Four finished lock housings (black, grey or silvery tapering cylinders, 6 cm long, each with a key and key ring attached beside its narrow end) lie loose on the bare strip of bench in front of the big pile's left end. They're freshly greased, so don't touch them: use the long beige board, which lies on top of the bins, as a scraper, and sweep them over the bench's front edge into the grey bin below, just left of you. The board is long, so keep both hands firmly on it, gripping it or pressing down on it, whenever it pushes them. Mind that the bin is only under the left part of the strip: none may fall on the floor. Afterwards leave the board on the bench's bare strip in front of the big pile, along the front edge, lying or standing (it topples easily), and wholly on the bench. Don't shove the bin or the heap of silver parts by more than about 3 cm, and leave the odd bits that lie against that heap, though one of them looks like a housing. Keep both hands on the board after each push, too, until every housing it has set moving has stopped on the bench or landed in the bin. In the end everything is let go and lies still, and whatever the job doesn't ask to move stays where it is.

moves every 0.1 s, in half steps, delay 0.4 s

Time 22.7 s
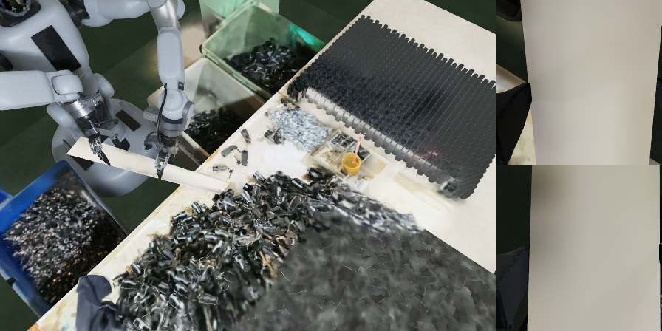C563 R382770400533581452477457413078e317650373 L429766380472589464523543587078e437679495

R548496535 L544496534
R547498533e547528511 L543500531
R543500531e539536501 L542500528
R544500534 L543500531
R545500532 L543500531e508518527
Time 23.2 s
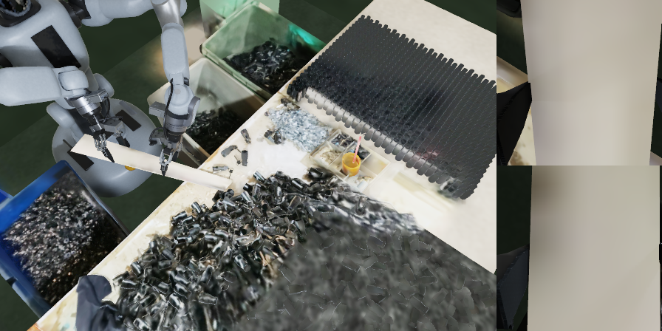C563 R386770403532580449477454414078e323650376 L433765383471587461523546586078e438680499

R544500529 L542500528e509522525
R542500528e532530507 L540500528
R540498528e529536503 L540500528
R542500528501498498490 L542500530500496500490
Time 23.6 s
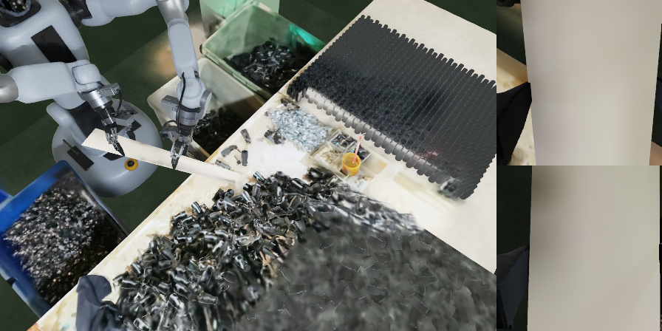C563 R395770409532580448477454415078e332655378 L442765390471587461523546586078e440681505

R541500526500496500490 L541500532
R538498522500494500490 L540500530500494500490
R535498519500494500490e514520502 L538500529500492500490e504516526
R530500512501490498490e506524492 L532500526500490500490e504518528
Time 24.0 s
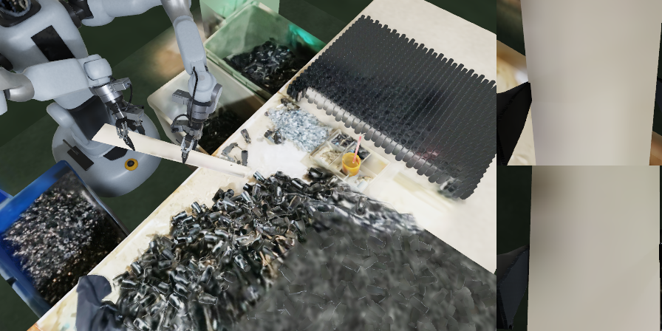C563 R403770415532579448477453415078e339660381 L450765396471587461523546586078e441684510

R527500509503488499490 L529502525500488500490
R517500501502488501490 L522500520500488500490
R516500498500486500490 L518500518500486500490
R509500489500484500490 L512498514500484500490
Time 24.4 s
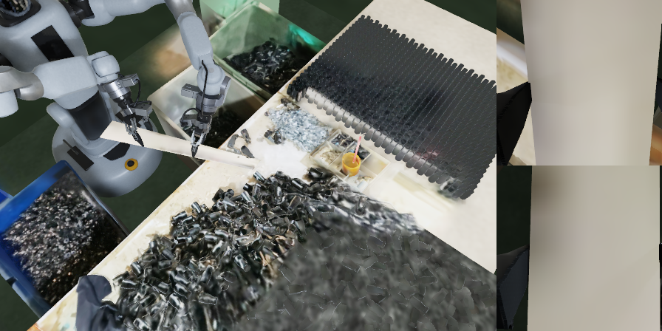C563 R410769419534579450481453414078e343662383 L458765402473587459519546587078e441685515

R501500481500482500490e466506466 L502498510500482500490
R493500475500482500490e458504461 L494498504499482502490
R489502474500482500490 L490500504499482502490e500508526
R490502476500482500490 L491500505499484502490e499508523
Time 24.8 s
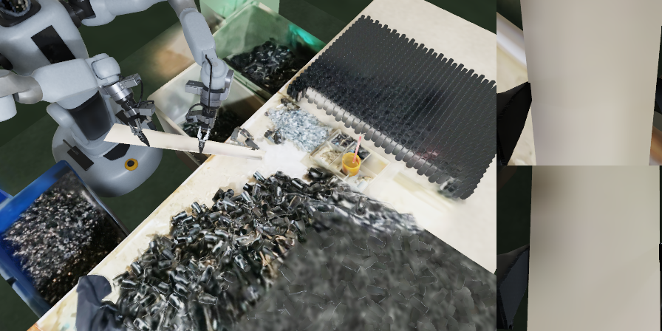C563 R414770419539580454490454412078e341664380 L463766406477588457510546588078e442686520

R496500479500484500490 L494498504499484502490
R501500483500486500490 L499498508500486500490
R505500487500486500490 L502496510498486499490
R510500491500488500490 L508498512497488501490
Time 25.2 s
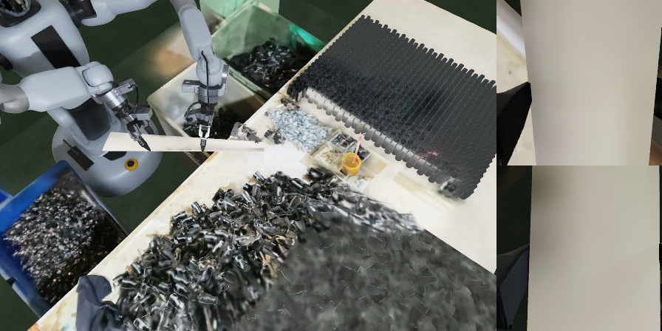C563 R413770414545580460502454411078e333664374 L463766408483588455498546589078e441687525

R513500495500488500490e492476508 L509500515499488502490
R519500497500488500490e498470514 L513498516500488500490
R520500498500490500490 L517496516498488499490
R520500500500490500490 L514496519498488499490
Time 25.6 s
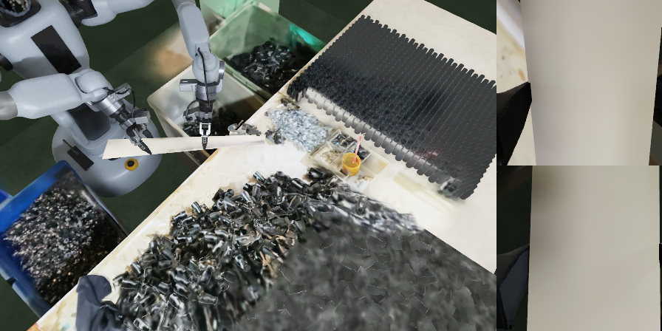C563 R413769411550579465512454412078e327664370 L464766410488587453488546588078e441687530

R517500501500488500490e499478513 L511498520500488500490
R515500500500488500490e499470517 L509498521500488500490
R513500501500488500490 L506496522499488502490
R510500502500488500490 L503498523499488502490
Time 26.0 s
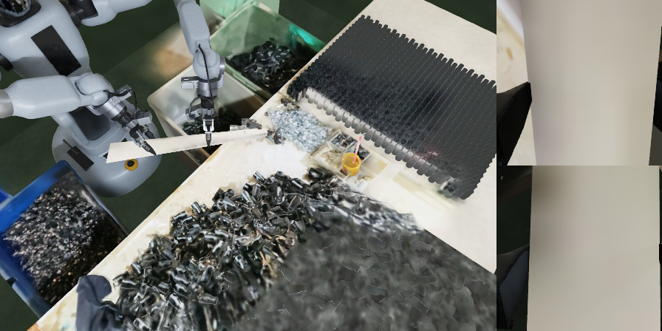C563 R416770410552579469519454414078e325660371 L467766414492587452481546587078e440687534

R508500501500488500490 L502498522498488499490
R507500503500488500490e499474517 L499498523498486499490
R507500505500488500490e502468522 L498498525500486500490
R507498503500488500490 L499496523498488499490
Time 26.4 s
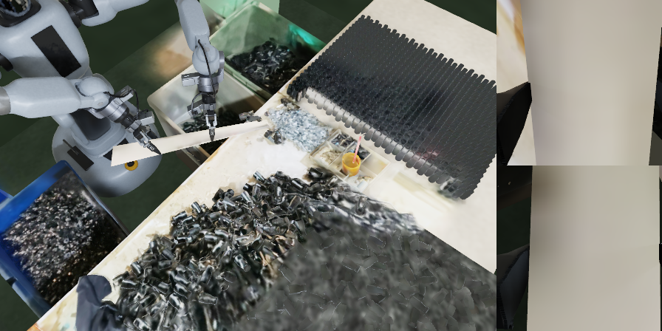C563 R419770411555579474527454415078e325657372 L469766419497588452473546585078e439687539

R509498504500488500490 L499496523498488499490
R507500505500488500490 L496498524500488500490
R507500505500488500490e500484511 L494498524500488500490
R496488498504492502490e486472512 L488484512502492501490
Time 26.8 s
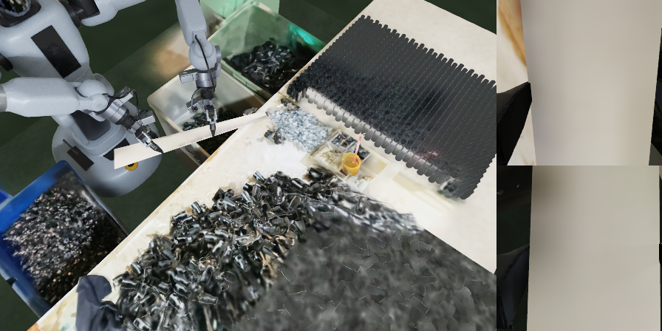C563 R420770412557580480535454418078e324653374 L469766425501588452465546582078e438688545

R488474493505496504490 L481472499505496504490
R484466487507498503490 L480464490507498505490
R484466487507498503490 L480464490507498503490
R490480492e479476509 L489476491
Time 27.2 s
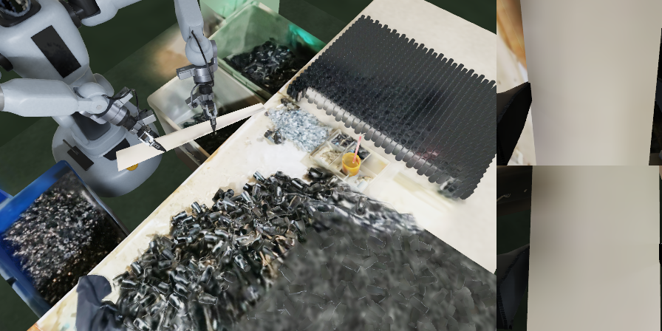C563 R421769413558580485542455422078e322651374 L469766431505588453458545579078e436688549

R498492495e497482512 L496490494
hold
hold
hold
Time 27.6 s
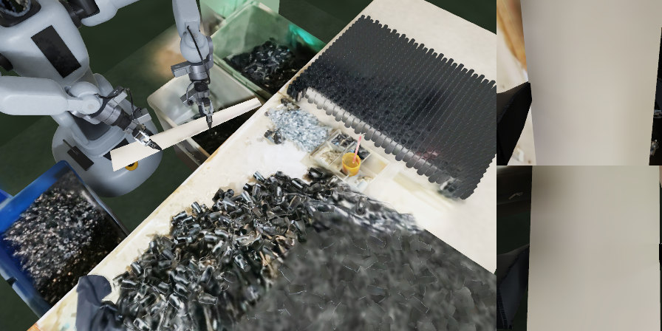C563 R418763411556582491545460421078e316647374 L465760430504590457455540580078e437685547

R515502474504494502490 L508500482503494503490
R530504450507488505490 L519502465505488504490
R540502436507488503490 L527502455505486504490
R529500456506492502490e506500502 L519500469503490503490
R529500456506492502490e511502505 L519498469503490503490
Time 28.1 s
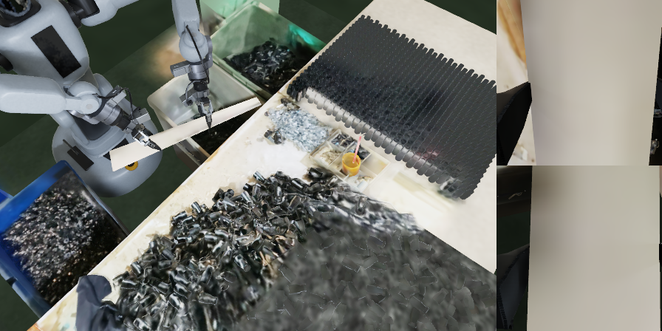C563 R418763410556582492546460421078e315645375 L465760429504591458454539580078e437685546

R536500446506488502490 L522498462505488504490
R543502433506488502490 L528498453505486504490
R530502454506492502490 L519500469503490503490
R532502455506492502490 L519498471503488503490
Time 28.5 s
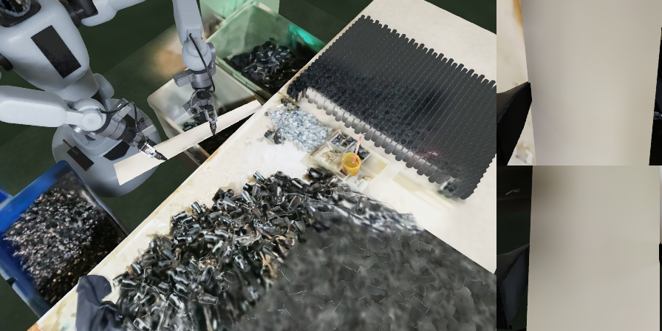C563 R423764400554584500554465424078e315647374 L469761423504592462446534577078e439683536

R538504446507488503490 L520498463505486504490
R545502434506488502490e530550484 L526498452505486504490
R533500453504492502490e520542484 L521496465503490503490
R534502456506492502490 L518498466503490503490
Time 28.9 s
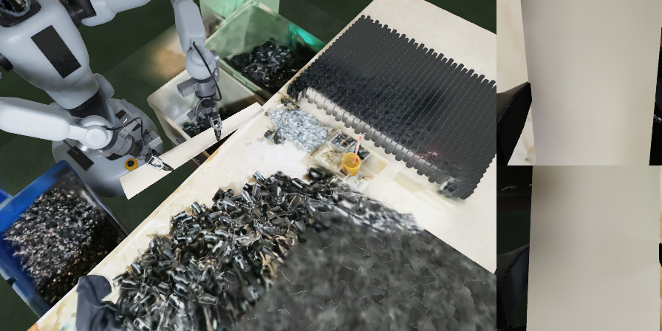C563 R428764390551586508561470427078e318650373 L472761416505594466439530573078e441682525

R539506447507488503490 L520500463505486504490
R543506440506488502490 L525500456506486502490
R533502453504492502490 L519498465504490502490
R528508464504494502490e529554497 L515506474503492503490
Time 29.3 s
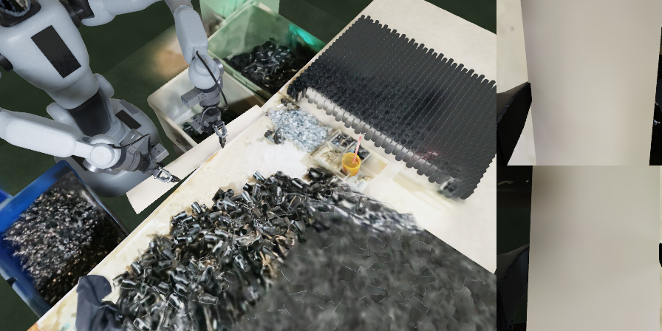C563 R435765378547587516569475432078e324659371 L476762409504596471431524569078e441682512

R525514471504494502490e529558497 L513512479503492503490
R523516477504496502490 L512512481503494503490
R514506486 L506504490
R509508493 L505508493e496494488
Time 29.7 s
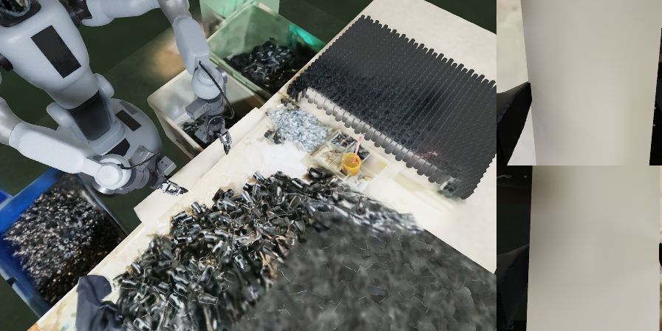C563 R440765369544587522574479436078e331667371 L479763402505597474426521564078e440683503

R505514498502500501490 L502512496e496494490
R507516499e506530496 L503514499502498501490
R507514499504502500490e504530495 L503512497
R505514498 L502512494
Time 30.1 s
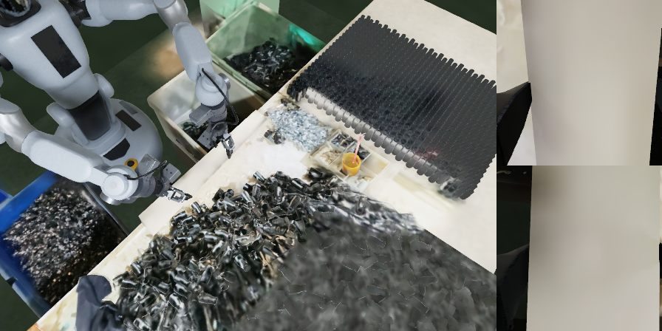C563 R443768365542587525576481438078e336675371 L481765400504597476424518563078e438684497

R505512498 L502512494501500503490
R505510498502500501490 L504510495
R504508502 L500506500
R504506502
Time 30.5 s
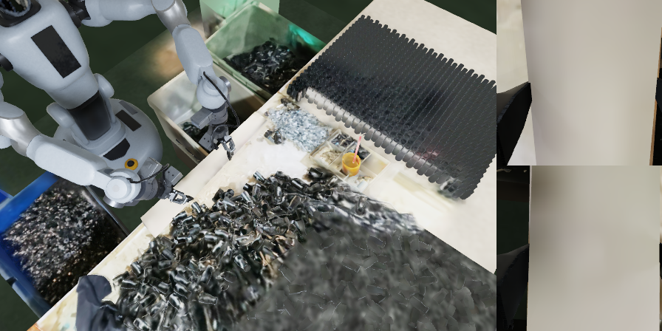C563 R443771365541587526577482438078e337679371 L481768399504597477424517562078e438684495

R502506501
R502506501
R501506503
R501506503
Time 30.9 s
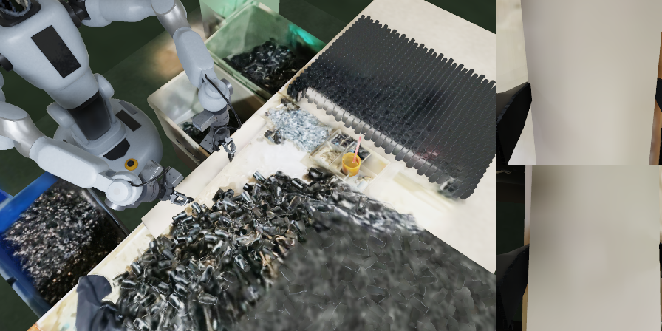C563 R444772365541587527577483438078e338681372 L482770399503597478423517562078e438685493

R502506501
R502506501
R502504501500500500514 L498500499500500500514
R500504500500500500514 L498498499500500500514
R500504500500500500511 L498498499500500500512
hold
R494492498 L503492503
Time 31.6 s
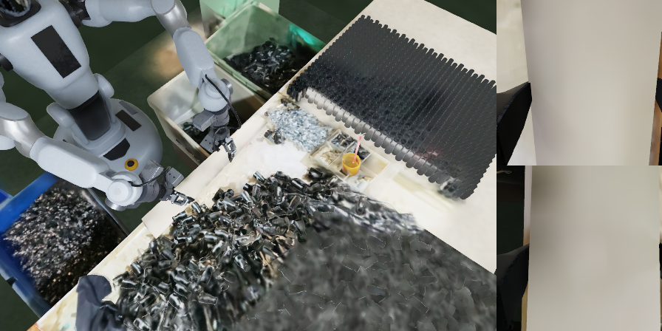C563 R444772365541587527577483438079e338681372 L482770399503597478423516562079e438685494

R492482494 L504480506
R480458485e471482481 L504454512
R472442480e460474477 L502438516
R468420478 L503416519
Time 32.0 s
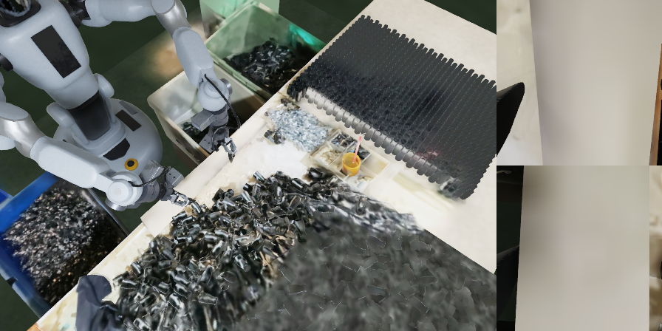C563 R444772365541587527577483438091e338681371 L481769399503597478424516562091e438684494

R462412478 L500406520
R476446486 L504440512e489458511
R493482495 L505482504e493478501
R498506506 L506510507
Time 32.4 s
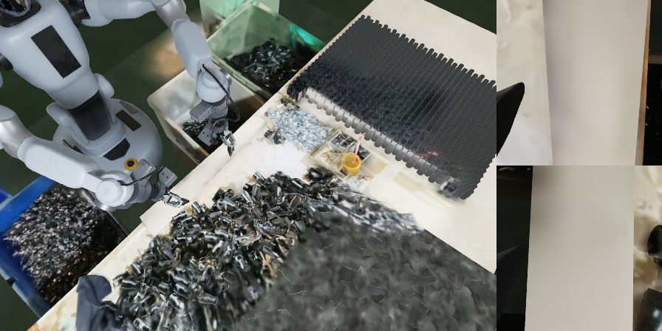C563 R439763361540587527577483438091e333677369 L481758401502597478424516563091e437680496

R498504504 L503506503
R498502504 L504506502
L506506502
L506504502
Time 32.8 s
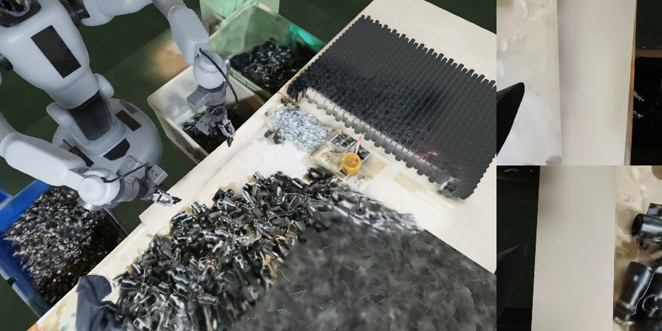C563 R436754358541587527576483438091e328671367 L481748403502597477423517562091e436673498

L506504502
L506504502
L504504502
L502504501
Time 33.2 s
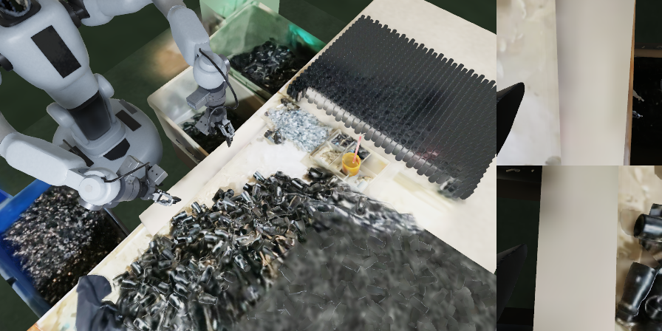C563 R435754359541587527577483438091e328671367 L481748403502597477424516562091e436673498

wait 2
R510526513504502506500 L507530503500502504500
R522550526508504512500 L511560505502504510500
R517540522505502509500 L508546506502502510500
R516532513504502506500 L508536501500500506500
R518530510505504504500 L508536497500500506500
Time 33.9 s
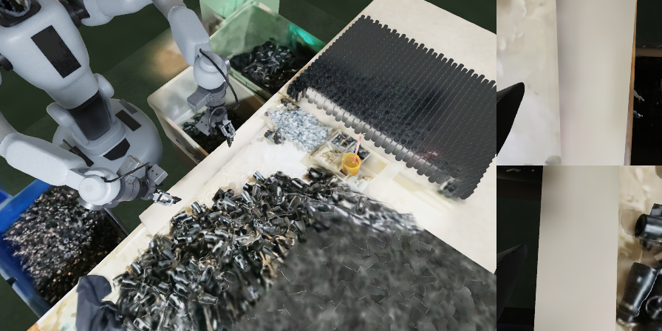C563 R436755359540587527577484438091e329672368 L481749403502597477424516563091e436674498

R517536516505502504500 L504540500501502507500e497512481
R511528509 L501530498e495504485
R513520505502502501500 L509524499
R510520506 L502522496
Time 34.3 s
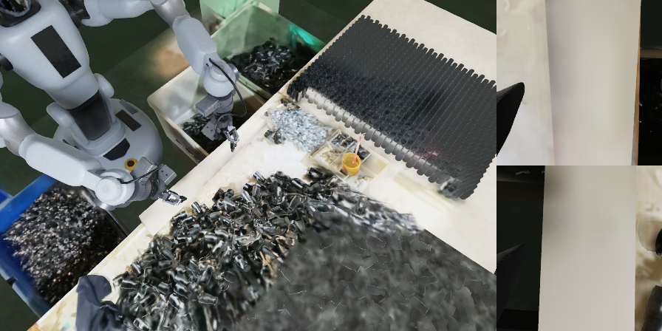C563 R439762364535589530577492436091e336678371 L483759404497598478424512564091e437679495

R507512505 L499514497
R506510500 L499510497
R508510501 L501512498
R507512505e501520498 L499516497
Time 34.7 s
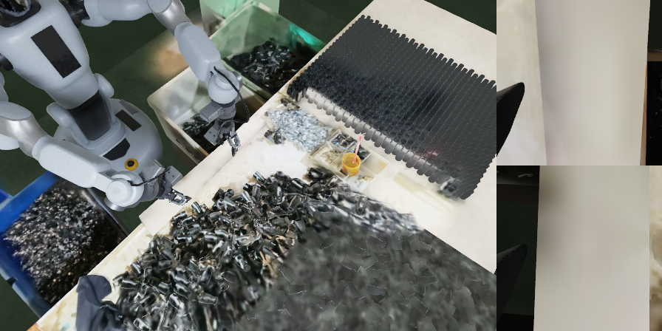C563 R441768366533589532576494436091e340683373 L483766403494598479424510565091e437681492

R507512505e501520498 L497514497
R508510506 L498514495
R506510500 L499510497e497494492
R504504502500500500460 L498506499500500500460e496492494
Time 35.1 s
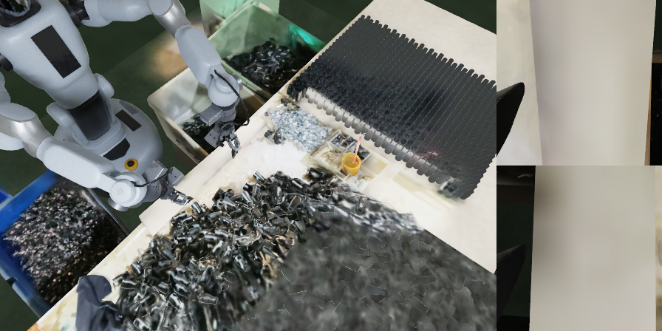C563 R442771367533589531576495436091e342685374 L483768403494598479424509565091e437683491

R503500499500500500460 L504498502501500498460
R501498498498500499460 L501496498500500500460
R501498498500500500460 L501498498500500500460
R501498498500500500460 L501498498500500500460
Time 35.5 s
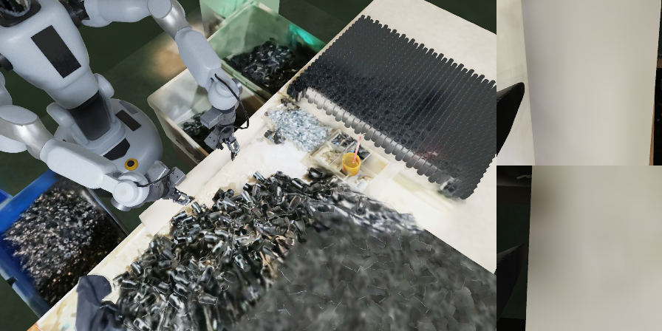C563 R443773368533589532576495436086e342688373 L483771402494598479424509565086e436683490

R503498499500500500460 L502498501498500499460
hold
hold
hold
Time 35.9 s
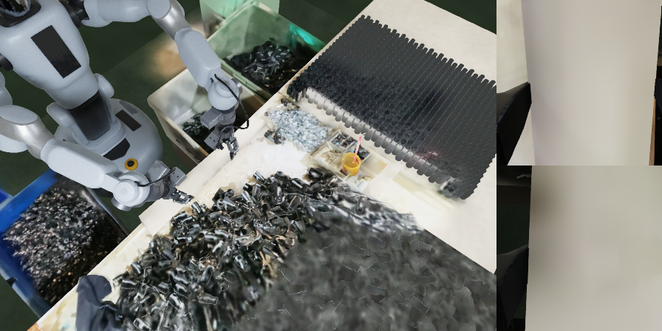C563 R443773368533589532576495435078e342688374 L483771402494598479424509565078e436683490

hold
hold
hold
hold
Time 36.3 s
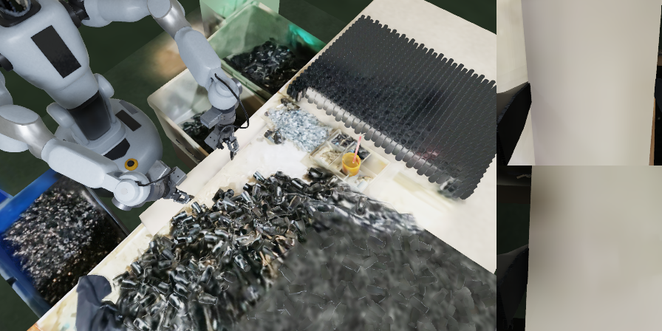C563 R443773368533589532576495436078e342687374 L483771402494598479424510565078e436683490

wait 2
R490478487 L491476490
R481458479 L481456479
R466462458 L465462459
R457484447 L454484448
R463500459 L462498462501498503490
R466500458 L462500460
R461500449498498499490 L456500454
R461500449 L456500454
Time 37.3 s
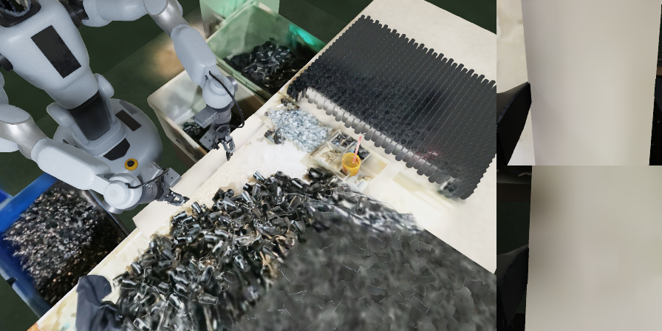C563 R439767363533589532576495436078e339684371 L479765397495597478424510564078e435680488

R461504453 L458502456
R462504452 L458504456502498501490
R462504452 L456504456
R481504473 L477502477
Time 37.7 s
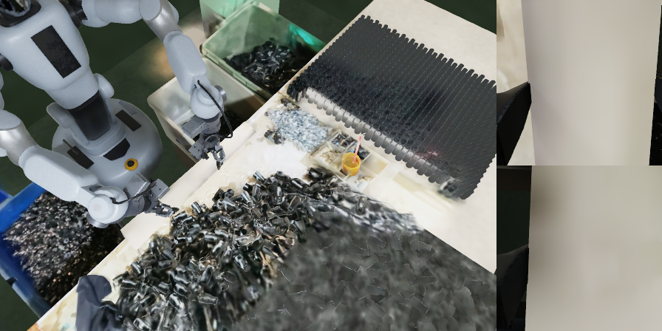C563 R431766354533589532577495436078e334684368 L471764388495597478424510564078e432680481

R483506478500498500490 L482506482
R482510475 L478510480501498503490
R480510474 L476510479
R485508483 L484508487
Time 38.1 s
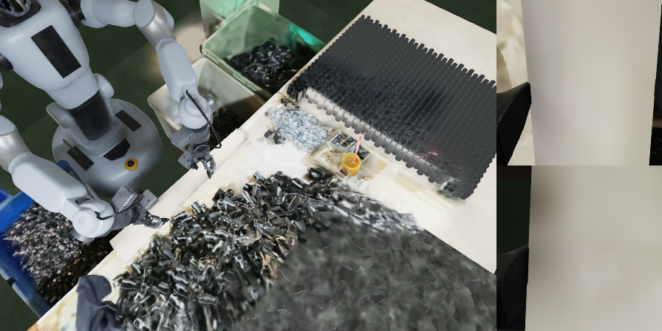C563 R424767345533589532577495436078e331685366 L464765379495598479424510564078e429680475

R492510488 L490512492
R497514492 L493516495
R498516495 L494518498
R500516496 L496516498
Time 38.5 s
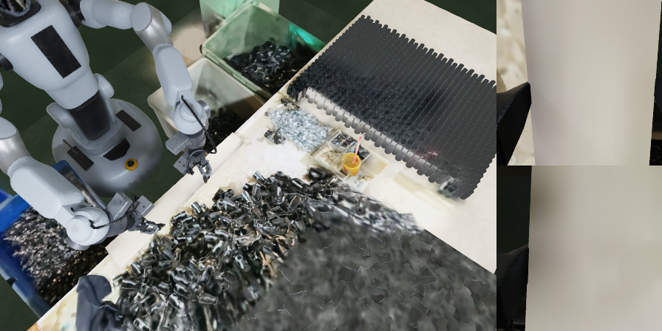C563 R421768341533589533577495437078e331688365 L460766375495598479423510563078e427682472

R500516496 L496516498
R500514496 L496514498
R499508497 L498508499
L497504501
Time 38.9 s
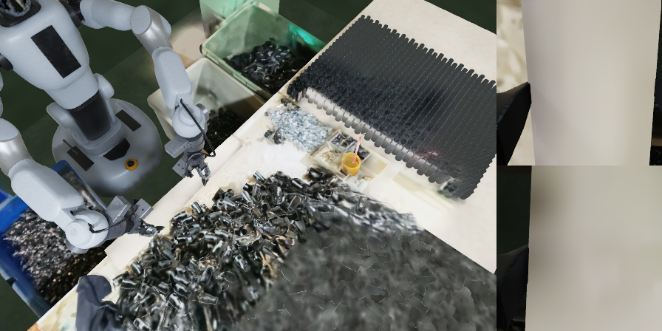C563 R420770340533589533577495437078e331689365 L459768374495598479423510563078e426683470

L497502503
L497502503
hold
hold
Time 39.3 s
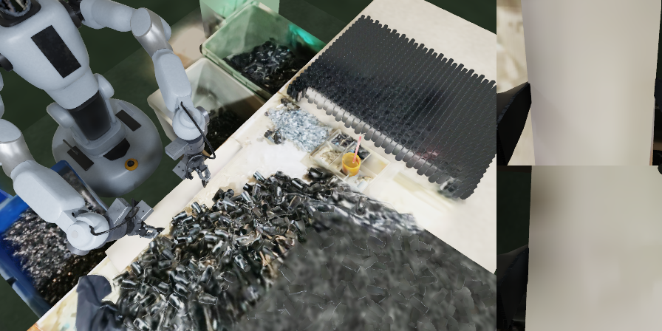C563 R420772339533589533577495437078e332691365 L459770374495598478423510563078e426684470

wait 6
R503502497 L500502500
R506504496500498500490 L503504499500498500490
R503502497 L502504501
R503502499 L502504501
R502504501500500500514 L502504501500500500514
R502502501500500500514 L502502501500500500514
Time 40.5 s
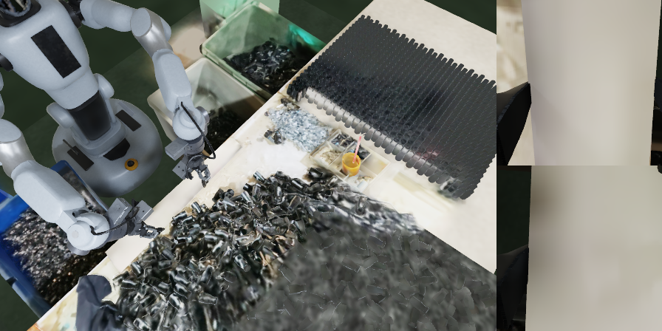C563 R420773339532589533578495438078e332691366 L459770374494598479423509563078e426684470

R500502500500500500511 L502502501500500500512
hold
R494492500 L504490502
R491484496 L505480504
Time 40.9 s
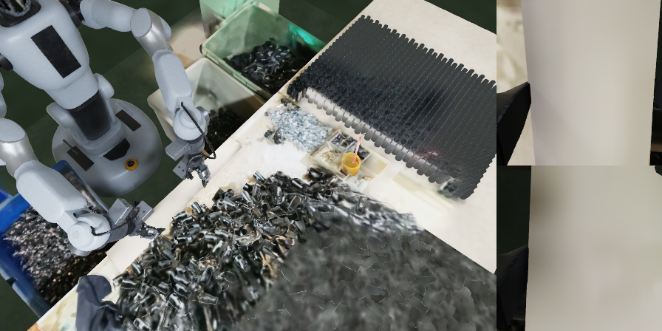C563 R420773338532589533578495438083e333692366 L459770374494598479422509562083e426685470

R481454483 L507444509
R472430473 L505418513
R470414464 L507402514
R470414464 L506404516
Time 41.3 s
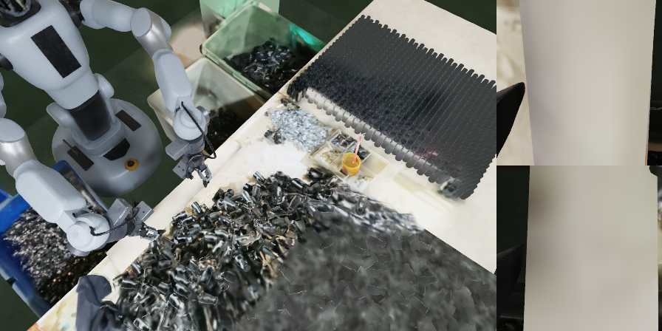C563 R420771338532589532578494438091e333691366 L459770374494598479422509562090e426683470

R477452482 L505444509
R485492494501498507500 L504482502
R490514502503498508500 L500504500
R498508506505498504500
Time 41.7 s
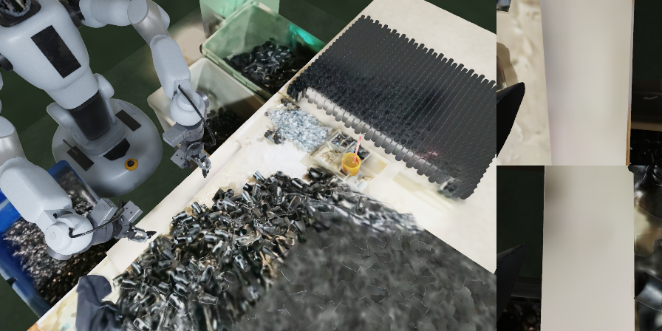C563 R416757332534588532578493438091e331686365 L460753377494598479422508562090e426676473

R496506500e497506497
Re495506496
Re495506496
Re495506496
